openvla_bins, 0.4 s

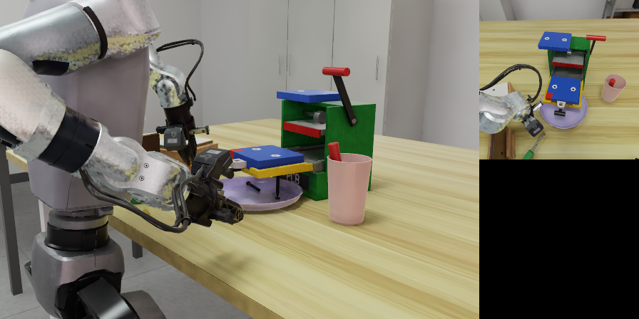R -12 77 668, 50 33 80, -81 -13 57, 21. L -104 1 993, 19 86 47, 98 -11 -20, 7. Camera 291, 0 -97 -22

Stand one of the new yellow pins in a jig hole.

128 128 128 128 128 128 60 159 94 123 108 108 82 0
